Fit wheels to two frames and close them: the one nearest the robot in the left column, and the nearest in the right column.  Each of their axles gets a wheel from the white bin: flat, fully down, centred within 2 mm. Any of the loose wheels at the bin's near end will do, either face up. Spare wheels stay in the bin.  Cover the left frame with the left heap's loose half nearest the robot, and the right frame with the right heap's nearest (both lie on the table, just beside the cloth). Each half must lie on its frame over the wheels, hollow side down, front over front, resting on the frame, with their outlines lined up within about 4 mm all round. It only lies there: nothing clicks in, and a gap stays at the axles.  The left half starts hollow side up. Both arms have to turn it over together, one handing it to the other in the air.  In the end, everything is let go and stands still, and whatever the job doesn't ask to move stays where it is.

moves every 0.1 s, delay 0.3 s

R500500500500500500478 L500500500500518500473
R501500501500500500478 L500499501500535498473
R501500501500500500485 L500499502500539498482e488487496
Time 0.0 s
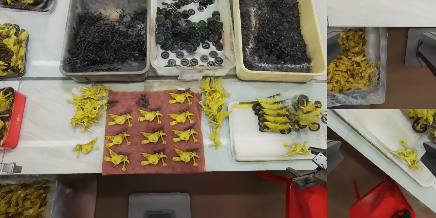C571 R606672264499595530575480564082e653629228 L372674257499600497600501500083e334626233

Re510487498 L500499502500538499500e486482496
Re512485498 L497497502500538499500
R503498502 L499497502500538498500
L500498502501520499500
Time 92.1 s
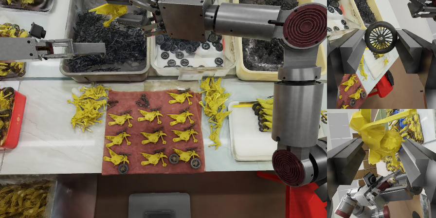C571 R471591339412529538525596485039e563606257 L462606324590535526543420458035e347595251

L474621428506529540500e537506511
L456625421507534545500e544507511
L446594442509532539500e541507508
L447566460508528532500e536507505
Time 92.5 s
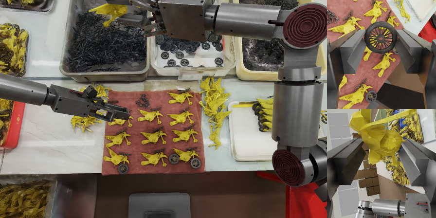C571 R471591339412529538525596485039e563606257 L466662293560580500561454435035e361597257

L458542475506522523500e528506502
L475522488504513514500e517504501
L491508496502505506500e508501500
L499502499
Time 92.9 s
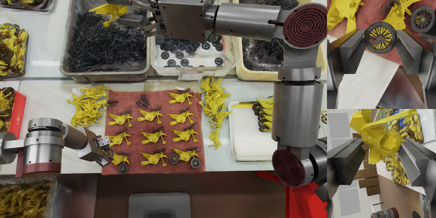C571 R471591339412529538525596485039e563606257 L445698270508600494541492409035e376599260

hold
hold
hold
L500501501e499501500
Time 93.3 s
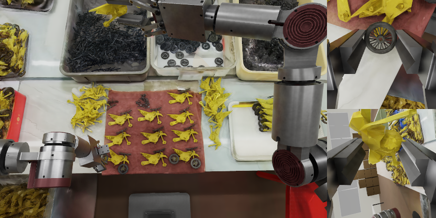C571 R471591339412529538525596485039e563606257 L440702268499600497533497406035e380601261

L501504501e500503500
L502505501e501503500
L501503500e500502500
hold
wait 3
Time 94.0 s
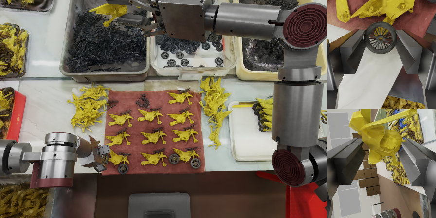C571 R471591339412529538525596485039e563606257 L440704268498600497533497406035e381601260

L501500501
hold
hold
hold
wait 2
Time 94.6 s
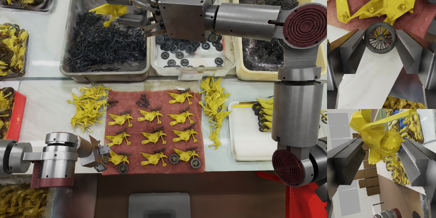C571 R471591339412529538525596485039e563606257 L440704268498600497533497406035e381601260

L501501501
L501502501
L501502500
hold
L500502500
L500503500
L500503500
